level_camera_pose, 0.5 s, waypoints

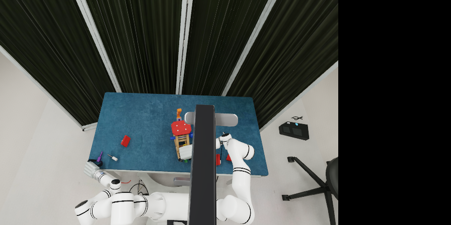R 118 1205 295, 4 97 -24, -98 -1 -18, 41, tips -9 71 133, -8 133 140, -15 90 84, -33 89 79, -52 94 76. L -474 1256 299, 14 75 64, -98 -1 22, 29, tips -7 67 135, -5 119 142, 5 84 86, 23 85 82, 42 91 79. Camera 1268, 1 88 48, 100 -1 0
R530801324504597476402499482041t500500500i500500500m500500500r500500500l500500500 L381814325514575564402499522029t500500500i500500500m500500500r500500500l500500500

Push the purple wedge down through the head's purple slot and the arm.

R530803323505597476402500483000t500509498i500491498 L382815326514575564403499522000t500506498i500494498
